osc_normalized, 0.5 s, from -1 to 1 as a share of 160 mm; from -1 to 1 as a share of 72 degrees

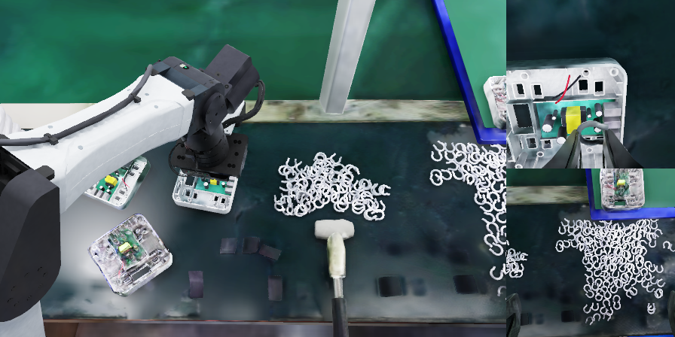R 275 -356 308, 47 -1 -88, -1 -100 1, 98. L 327 85 50, 5 -6 -100, -20 -98 5, 17. Camera 21 13 712, 43 2 -90, 1 -100 -2

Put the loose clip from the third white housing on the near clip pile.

[0.000, 0.000, 0.000, 0.000, 0.000, 0.000, -1.00, -0.099, -0.626, -0.099, -0.073, -0.024, 0.125, 0.79]
